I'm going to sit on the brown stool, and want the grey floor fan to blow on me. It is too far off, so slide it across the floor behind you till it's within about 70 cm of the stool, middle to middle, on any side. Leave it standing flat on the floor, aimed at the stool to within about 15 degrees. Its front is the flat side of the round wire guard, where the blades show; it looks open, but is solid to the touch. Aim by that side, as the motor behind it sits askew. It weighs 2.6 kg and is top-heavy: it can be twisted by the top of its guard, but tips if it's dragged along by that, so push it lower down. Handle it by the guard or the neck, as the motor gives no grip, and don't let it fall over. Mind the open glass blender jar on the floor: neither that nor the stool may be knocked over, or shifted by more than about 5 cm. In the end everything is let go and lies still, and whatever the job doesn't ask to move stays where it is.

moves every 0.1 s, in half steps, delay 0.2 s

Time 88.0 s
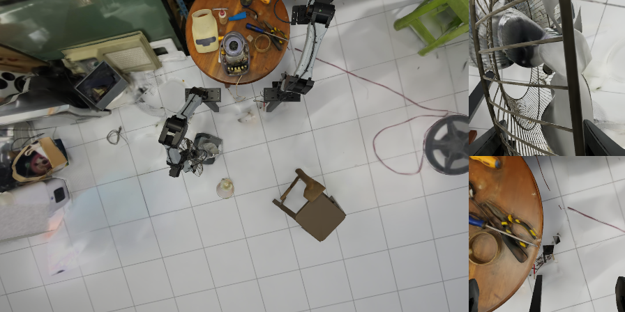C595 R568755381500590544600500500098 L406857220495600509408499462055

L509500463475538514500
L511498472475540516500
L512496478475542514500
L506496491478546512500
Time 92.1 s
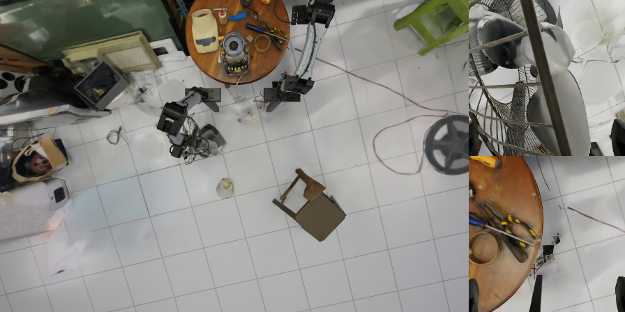C595 R568755381500590544600500500098 L408857246489599506404488524098

L452358494469502505500
L454408506475500504500
L468452511484498501500
L488482508490494498500
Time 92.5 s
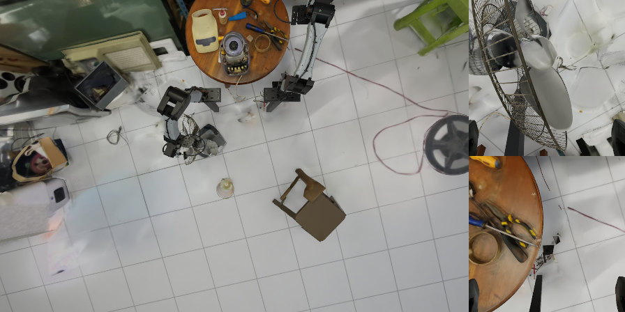C595 R568755381500590544600500500098 L403836244486599495405488529098

L495488503490492498500
L490484498488494500500
L483478495484496501500
L485478491483496503500
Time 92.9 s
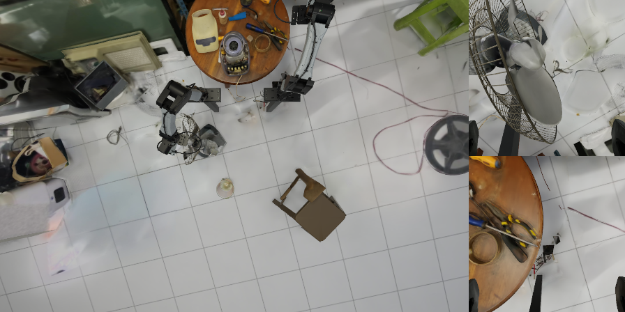C595 R568755381500590544600500500098 L400833246486599493405489528098

L490480490485498503500
L496484487487498502500
L495484485487498502500
L495484485487498502500
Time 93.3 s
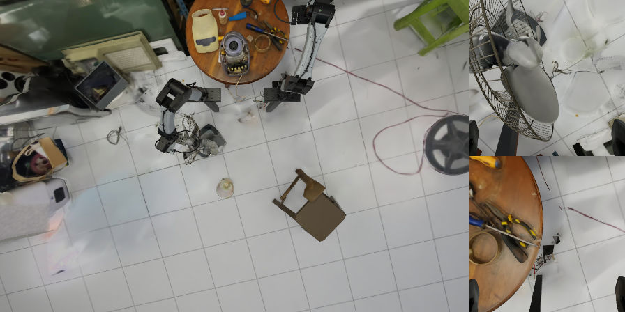C595 R568755381500590544600500500098 L398833248486599492404489527098

L494484487487498502500
L494486489489500502500
L495492491491500503500
L499498496
